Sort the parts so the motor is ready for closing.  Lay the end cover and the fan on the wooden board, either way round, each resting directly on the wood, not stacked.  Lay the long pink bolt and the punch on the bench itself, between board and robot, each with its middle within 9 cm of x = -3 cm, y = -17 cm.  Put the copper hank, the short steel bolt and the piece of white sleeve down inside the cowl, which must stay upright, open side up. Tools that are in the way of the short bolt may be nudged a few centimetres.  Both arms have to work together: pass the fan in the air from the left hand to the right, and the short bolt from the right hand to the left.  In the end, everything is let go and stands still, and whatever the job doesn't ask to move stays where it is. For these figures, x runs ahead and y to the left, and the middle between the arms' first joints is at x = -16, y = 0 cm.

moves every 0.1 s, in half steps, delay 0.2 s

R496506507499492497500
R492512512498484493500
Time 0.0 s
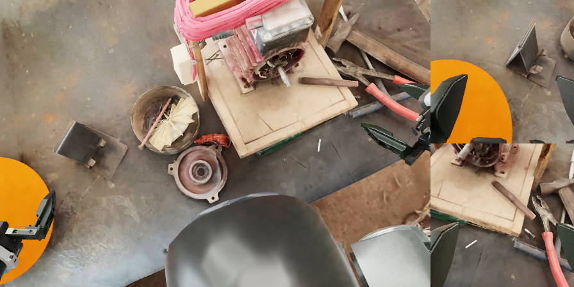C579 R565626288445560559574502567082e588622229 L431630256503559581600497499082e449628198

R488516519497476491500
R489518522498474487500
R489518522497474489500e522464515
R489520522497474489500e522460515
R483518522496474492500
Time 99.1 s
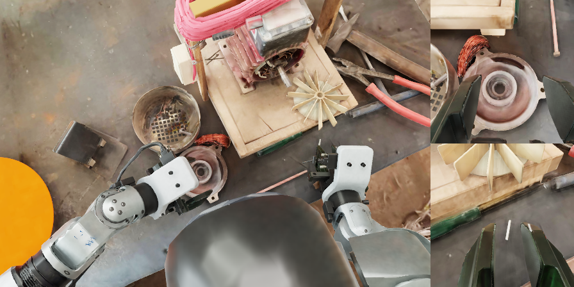C579 R551653277498558582600506498020e591611218 L496650263568563536548499412055e436608213

L479498506
L479498506499496504500
L486498506
L488498505
L492498504
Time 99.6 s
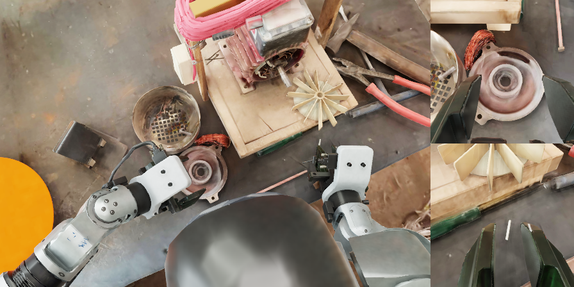C579 R551653277498558582600506498020e591611218 L493649264567564537549500413055e436606212

L492498504
L492498504
L492498504
L492498504
L492498504
L492498504
L494500505
L497500503
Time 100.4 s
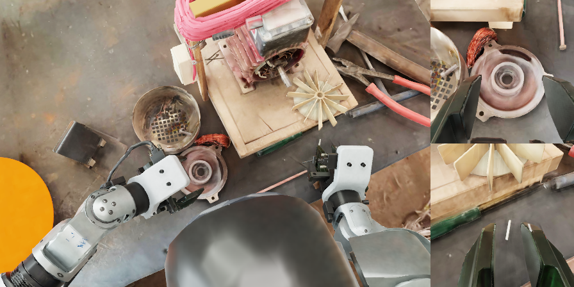C579 R551653277498558582600506498020e591611218 L492649264566565537549500413055e436606212

hold
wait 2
L505518506
L510532507
L508532507
L503532505
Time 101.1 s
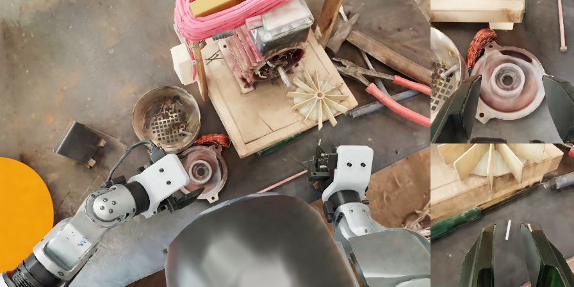C579 R551653277498558582600506498020e591611218 L494651265567564537549499413056e436608212

L503530503
L503530503
L501524503
L501518503
L504516501
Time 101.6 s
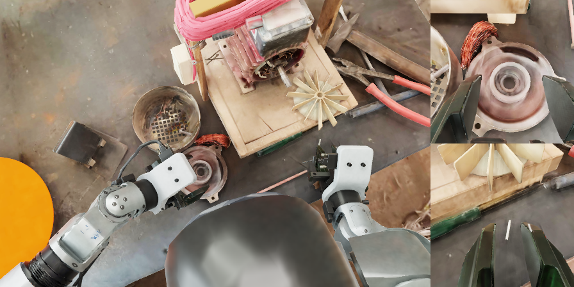C579 R551653277498558582600506498020e591611218 L495657266566565537550499413056e438613214

L504516501
L504516501
L504516501
L504512501
L502508501
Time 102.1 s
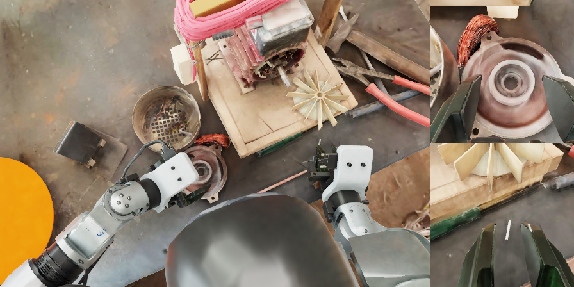C579 R551653277498558582600506498020e591611218 L495660266566565537550499413056e438615214

L500504500
L501502498500500500460
L503502499500500500460
L503502499500500500460
L503502499500500500460
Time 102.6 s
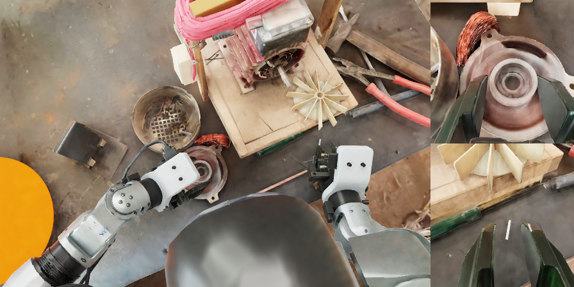C579 R551653277498558582600506498020e591611218 L495660266566565537550499413044e439616214

L503502499500500500460
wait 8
L500478485501502496490
L500454475504502495490
L514418483505502489490
L530390503509502484490
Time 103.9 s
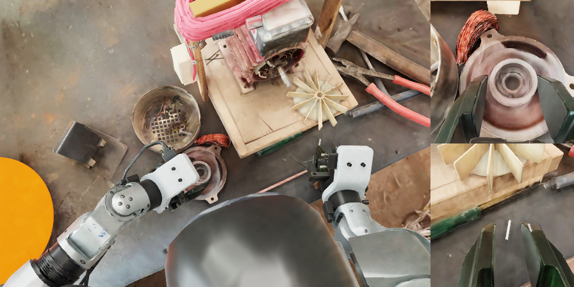C579 R551653277498558582600506498020e591611218 L494659264565567537550499414044e438615215

L547410529504500487490
L554446542496494492490
L562468551492492493490
L526492529489492501490
L528504530491492503490
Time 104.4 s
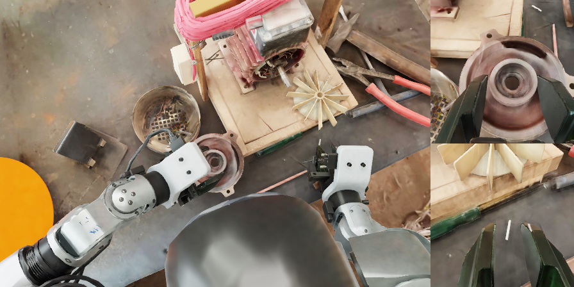C579 R551653277498558582600506498020e591611218 L504642271570559541551499414044e439612223

L539506542492492504490
L560500555493492502490
L532506539492492504490
L528508532492492504490
L528506532495492503490
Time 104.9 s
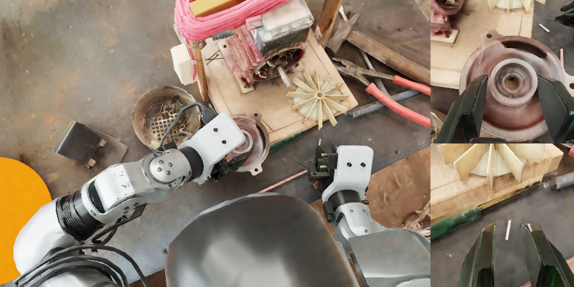C579 R551653277498558582600506498020e591611218 L515643278567563539555494417044e447617238

L539500531496494499490
L526502529497494501490
L521500526
L517494520
L509496519
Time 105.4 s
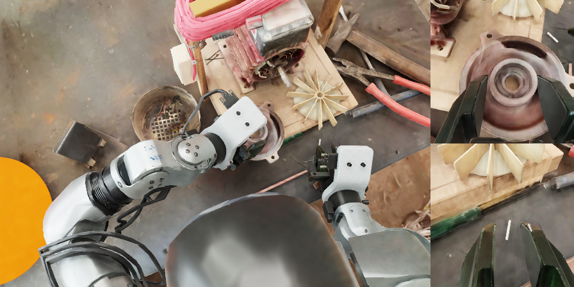C579 R551653277498558582600506498020e591611218 L521646283564567539558492419044e454619245

L505498518
L507498519
L505498518
L503502518504498499490
L502504515
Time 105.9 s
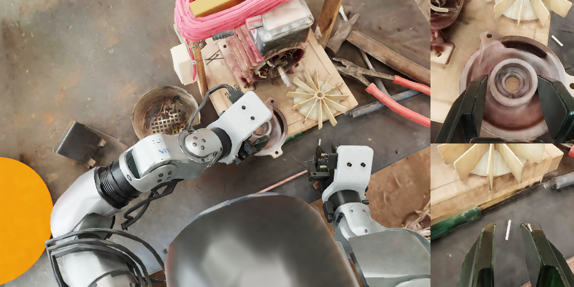C579 R551653277498558582600506498020e591611218 L522648285564566539559491419044e456619246

L500506513
L500504508
L498504506
L498504506499498502514
L498504506499498502513
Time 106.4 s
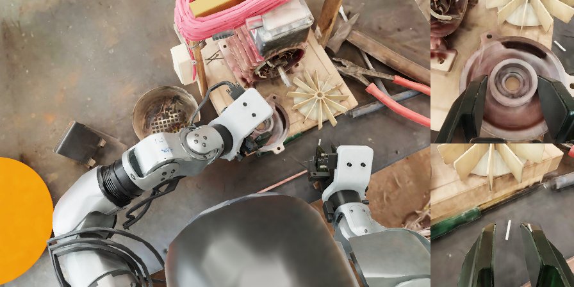C579 R551653277498558582600506498020e591611218 L522648286564565540558492419044e456620247

L497502503499498502511
hold
hold
hold
hold
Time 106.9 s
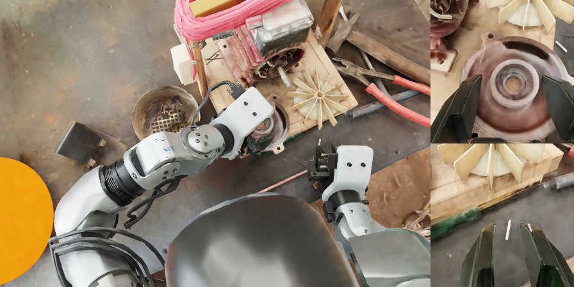C579 R551653277498558582600506498020e591611218 L523648287564565540559492420056e456620247

hold
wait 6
L500492500502506507500
L501482498505512512500
L498474493505522518500
L500472485502528520500
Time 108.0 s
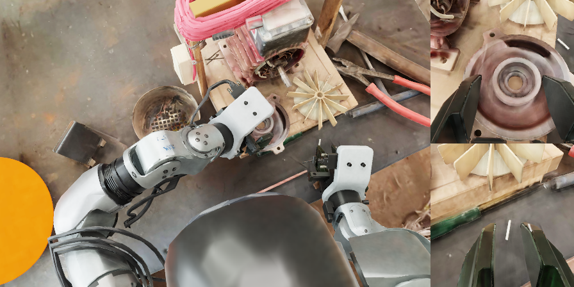C579 R551653277498558582600506498020e591611218 L521647287561568540558496418056e456617248

L487476481500532521500
L473480479497532522500
L457484482499532525500
L453486481500534525500
L453496483499536525480
